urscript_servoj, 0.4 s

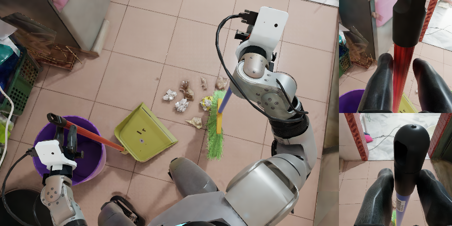R joints 9 -43 -40 -34 85 49 -78, 208 -411 930, 44 -81 -39, -87 -50 4, 22. L joints -20 5 -5 44 -6 -11 -30, 372 48 751, 78 -57 -26, -57 -82 7, 20. Camera 87 -48 1473, 19 -17 -97, -66 -75 0
servoj([0.1601, -0.7587, -0.7012, -0.5923, 1.4852, 0.8621, -1.3606]) # right
rq_move(174) # right
servoj([-0.3484, 0.0848, -0.0805, 0.7634, -0.0964, -0.1841, -0.5268]) # left
rq_move(185) # left

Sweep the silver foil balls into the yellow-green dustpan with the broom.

servoj([0.0411, -0.7901, -0.5023, -0.5956, 1.3853, 0.8678, -1.2599]) # right
rq_move(255) # right
rq_move(255) # left
